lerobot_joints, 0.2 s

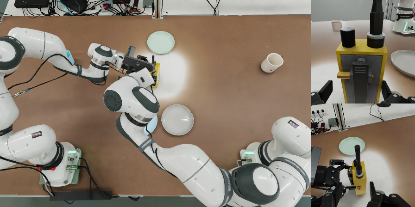R joints 129 75 -89 -90 32 112 69, 353 66 286, 68 -26 -68, -34 -94 1, 53. L joints 22 58 -58 -116 -53 152 134, 461 50 109, -19 -91 -37, -98 21 0, 89. Camera -91 17 1055, 35 1 -94, 0 -100 -1
{"right_j1.pos": 128.6, "right_j2.pos": 74.8, "right_j3.pos": -89.1, "right_j4.pos": -89.7, "right_j5.pos": 31.9, "right_j6.pos": 112.0, "right_j7.pos": 68.8, "right_grip.pos": 60, "left_j1.pos": 22.1, "left_j2.pos": 58.2, "left_j3.pos": -57.8, "left_j4.pos": -116.2, "left_j5.pos": -52.5, "left_j6.pos": 151.9, "left_j7.pos": 134.0, "left_grip.pos": 100}

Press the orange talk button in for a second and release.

{"right_j1.pos": 128.6, "right_j2.pos": 74.8, "right_j3.pos": -89.1, "right_j4.pos": -89.7, "right_j5.pos": 31.9, "right_j6.pos": 112.0, "right_j7.pos": 68.8, "right_grip.pos": 60, "left_j1.pos": 29.2, "left_j2.pos": 51.1, "left_j3.pos": -58.3, "left_j4.pos": -120.9, "left_j5.pos": -51.0, "left_j6.pos": 145.2, "left_j7.pos": 132.3, "left_grip.pos": 100}
